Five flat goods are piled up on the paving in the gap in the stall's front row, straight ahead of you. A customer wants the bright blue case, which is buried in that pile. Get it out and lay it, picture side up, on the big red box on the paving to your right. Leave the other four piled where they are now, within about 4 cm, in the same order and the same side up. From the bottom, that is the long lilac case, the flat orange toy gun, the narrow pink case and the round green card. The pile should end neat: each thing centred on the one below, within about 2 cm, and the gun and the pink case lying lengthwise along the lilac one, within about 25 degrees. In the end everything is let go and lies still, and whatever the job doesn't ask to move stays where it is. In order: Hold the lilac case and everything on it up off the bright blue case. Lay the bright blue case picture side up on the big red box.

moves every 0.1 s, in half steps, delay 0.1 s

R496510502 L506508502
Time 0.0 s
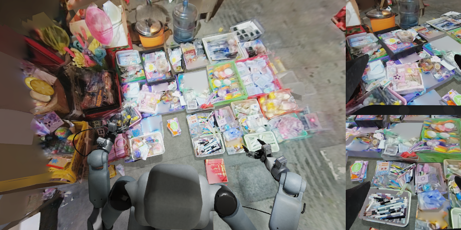C569 R616748301473558577594499534102e603717159 L421745343529525592595502470102e403758189

R490522505 L512514503498500498500
R484526505e504468494 L518518503496500496500e477478494
R484526505e507458493 L518518505496500496500e469470490
R484534501 L520522500496502496500
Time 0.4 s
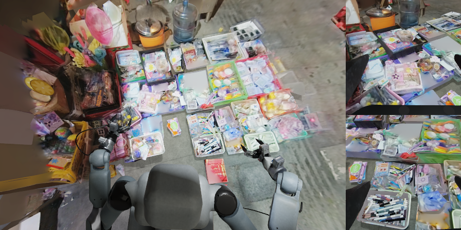C569 R614752302473557577594498533102e603714159 L423748344528527592596500471102e401756189

R488520501 L514514501
R488518503498500500500e508474501 L512516503498500496500e476476496
R489522507e512470503 L516520505496498496500e468472499
R482530503 L522528500494500498500
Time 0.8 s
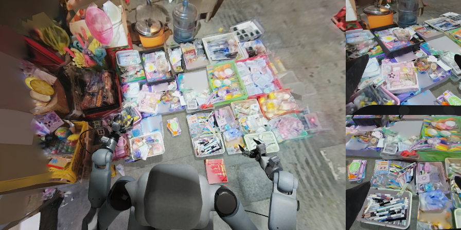C569 R612756303474558577594499533102e604710159 L426751345528528592596497471102e398753188

R482528503496498500500 L526522502496502496500
R482528505 L524520504496502496500e477484508
R484528505 L523520506496500496500e471478508
R488518503e508480503 L514518501
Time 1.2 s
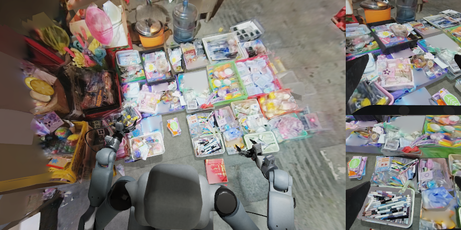C569 R610762304474560576594499533102e606708160 L430755346529529591596494471102e394751189

R488516505e510478505 L516518501496502496500
R486524503 L516518505e479486510
R484528505 L521520506496500496500e473482514
R485526507 L522526502494500496500
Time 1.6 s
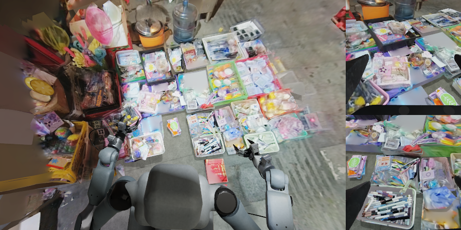C569 R608766305474560576594499533102e607707161 L433758347530531590595491472102e391749191

R485524507498500500500 L522524502496500496500
R485526507 L523520506496500494500
R483526507 L521520506496500494500e478490520
R484520505 L516516505e471482516
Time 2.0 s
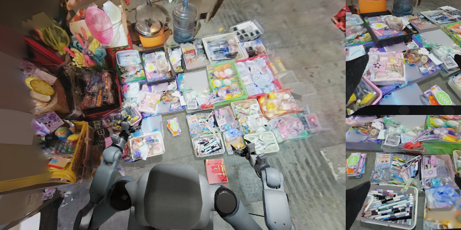C569 R606772306474560575594499533102e609707162 L437762348531532590595487472102e389749194

R484520505 L518520503496502498500
R485522507498500500500 L520522504494500496500
R485524507 L523520506494500496500
R485524507 L525520506496500496500e484496523
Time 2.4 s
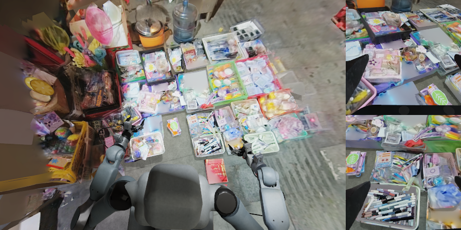C569 R603777307474561575594500533102e611708164 L442766349531535588595484473102e386748198

R485526507 L523520506496500496500e480492524
R485526507 L524522504494502496500
R485526507498500498500 L523520506496502496500
R491516507 L514514505
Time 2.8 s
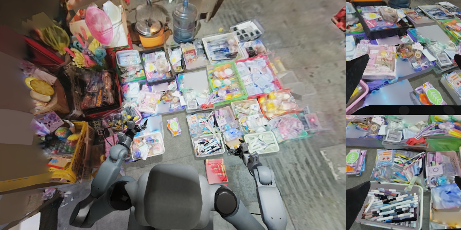C569 R601781309475562575595499532102e613709166 L446770350533537587594481473102e384748202

R488516505 L514514505496500498500e487496519
R489520507 L519516507496498496500e486498525
R487524507 L525516506496500496500
R487524507498500500500 L525520506494502496500
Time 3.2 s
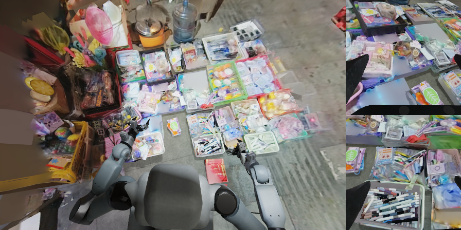C569 R598786310475562574595499533102e615710168 L450773351533539586594478474102e383750206

R487524507 L523518508496500496500
R487524507 L523518506496500496500
R487524507 L525520506496500496500e492504527
R492514505 L514512505e486492523
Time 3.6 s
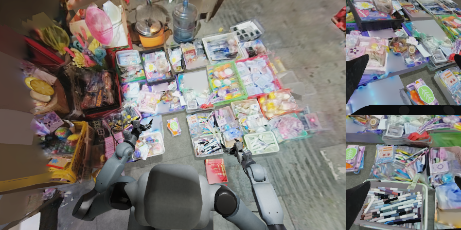C569 R596790311475563574595499532102e617711171 L454776352534540585593475475102e384752209

R492512505 L516512503496502498500
R491518509498500500500 L518516505494500498500
R487522509e518500523 L521518508496500498500
R487522507 L527518508496500496500
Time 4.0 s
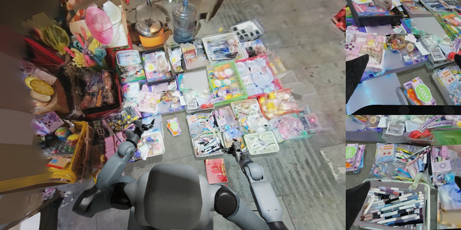C569 R594793313475563573595500532102e619712174 L458779353535542584593473475102e383753213

R486522505498500500500 L523518508494500496500e498506528
R489522507 L525516506494500496500e494502531
R489520509 L523516508
R489520507498500500500 L527518506496500498500
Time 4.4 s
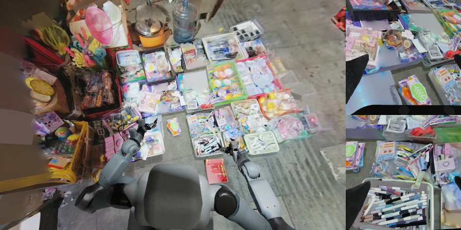C569 R592798314475564573595500532102e622712177 L462783354535545582593470477102e384756218

R487518507 L523518506494500496500
R487518507 L525516506494500496500e500506528
R489518509498500500500 L523518508e498504530
R489518509 L525518508496502500500
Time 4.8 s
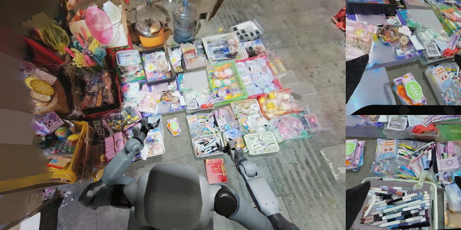C569 R590801315476565572595500532102e624713181 L467786355536547581592468478102e386759222

R489518509 L523518506494500498500
R489520507498500498500 L525516508494500496500
R492512505 L516512505e496498522
R492510505 L514510505e492496525
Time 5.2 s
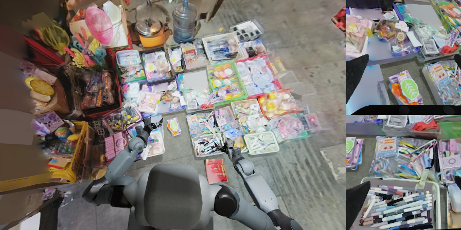C569 R588805317476566571595499532102e626714185 L471789357537549579591465479102e389761226

R491512507 L518514505496500500500
R489516509498500500500 L525518506494498500500
R489516509 L525516508494498500500
R491516509 L527516506e504506530
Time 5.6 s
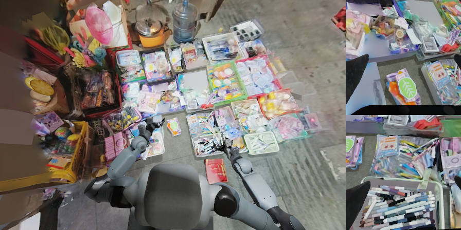C569 R586808318476567571595500532102e628715188 L476792358535552578592465482102e390763231

R491516507498500500500 L525518506496500498500e500500530
R491514507 L523520506494500498500
R493510507 L516512505
R493510507 L518512505496500500500
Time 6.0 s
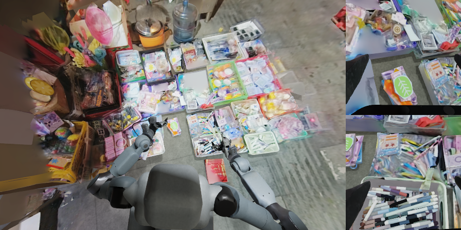C569 R584811319476567570595500532102e629717192 L480795359536554576591463483102e392765235

R491512509498500500500 L520518504494498502500e508504527
R489512509 L525518506e507504532
R491512509498500498500 L525518506496500500500
R491514509 L523520506494498500500
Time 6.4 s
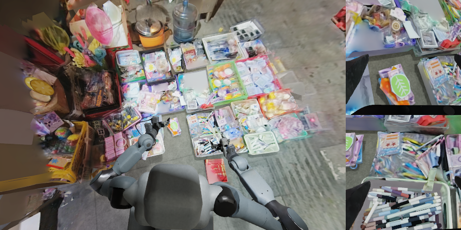C569 R582813321477568569595500532102e630719195 L484799360534557575592464485102e395766240

R489512509498500500500 L525518506494498500500
R491512509 L526518504494500500500e512506527
R493510509498500498500 L520516504e504498528
R493510509 L516514505496498502500
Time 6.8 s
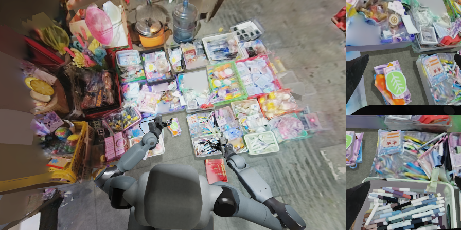C569 R580815323477569568595500532102e630721197 L489802361534559573592463487102e399769244

R489510509498500500500 L518520503494496502500
R491510509 L524520502494498502500
R491510509498500500500 L522522502496498504500e516506525
R491510509 L522520504496498502500e514504527
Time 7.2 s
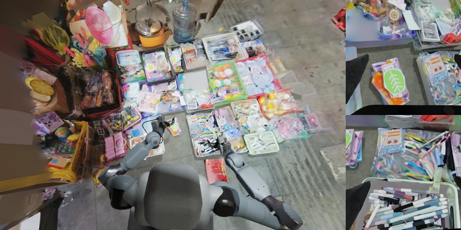C569 R578817324477570567595500532102e630725199 L493806361530563572593465491102e403771247

R491510511498500498500 L524522502494498502500
R491510511 L520520504494496502500
R491506509498502500500 L520518502
R491508507 L516520501496498504500
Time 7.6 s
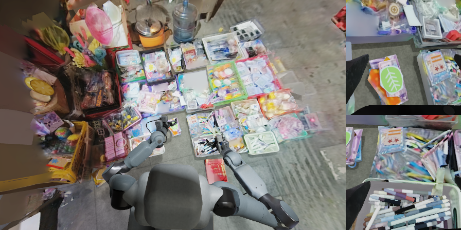C569 R576819326478572566595500531102e629729201 L497810362528566570594466495102e408773251

R489508509498500500500 L514524501496496506500e518504523
R489508511e501510518 L518524501496496506500e520504524
R491506511498500498500e504508520 L518524499494496506500
R491508509 L520524498494496504500
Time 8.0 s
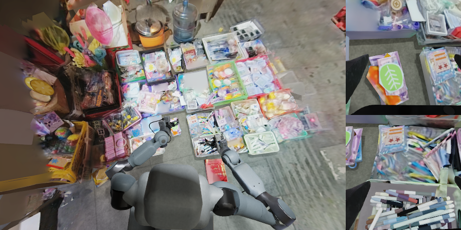C569 R574821328479573565595500531102e628732203 L501815361522569569595470499102e413774254

R489508509498500500500 L518524501496496504500
R489508509 L516526501496496506500
R493506509498500500500e504502520 L514522499496496504500
R493506509e508498523 L512522497496496504500
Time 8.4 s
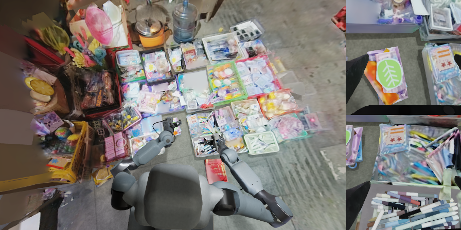C569 R572823329478574564595501531102e627735205 L504819361519571567596473502102e418776256

R493506509498500498500 L508526497496494506500e517502515
R489508509 L510528495496494506500e519502515
R487508509498500500500 L510528495496496506500
R491508509e504504522 L509528493497496508500
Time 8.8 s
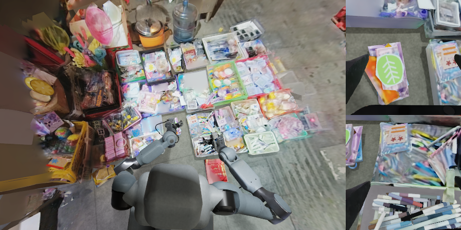C569 R570824331479575563595500531102e627736209 L505825360513574566597477507102e423777257

R491508509498500498500e506500526 L510528495497494508500
R491508507 L512528495496494506500
R491506507 L508524495496496506500
R491508507498500500500 L504524494496496506500e509498515
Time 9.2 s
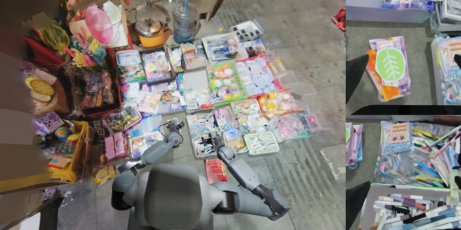C569 R569826332479576562595500531102e628737212 L507830359506576565598482511102e428778258

R491510507e502504522 L502526494498494506500e507496515
R489510509498500498500e504500526 L501528492498496506500
R491512507 L501530490496496506500
R489510507498498500500 L499528490497494508500
